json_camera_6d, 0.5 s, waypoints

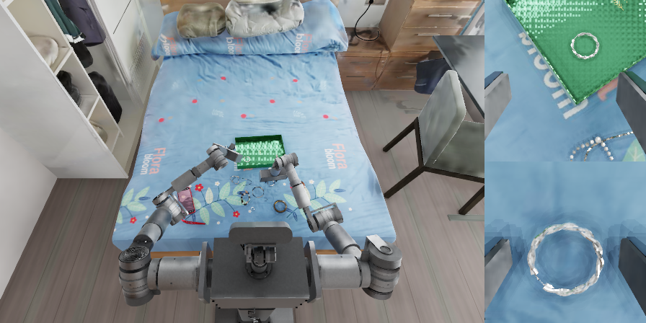R 167 111 1563, -2 34 94, 99 -11 6, 54. L -45 -42 1509, 31 3 95, 87 40 -29, 54. Camera 1382, -2 -56 -83
{"right": {"position": [0.167, 0.111, 1.563], "rotation": [-0.125, -0.934, 0.334, 0.992, -0.111, 0.060], "gripper": 0.054}, "left": {"position": [-0.045, -0.042, 1.509], "rotation": [0.393, -0.914, -0.096, 0.867, 0.404, -0.292], "gripper": 0.054}}

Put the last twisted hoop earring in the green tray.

{"right": {"position": [0.168, 0.117, 1.567], "rotation": [-0.125, -0.935, 0.332, 0.992, -0.113, 0.055], "gripper": 0.054}, "left": {"position": [-0.043, -0.041, 1.510], "rotation": [0.394, -0.914, -0.098, 0.867, 0.405, -0.290], "gripper": 0.054}}
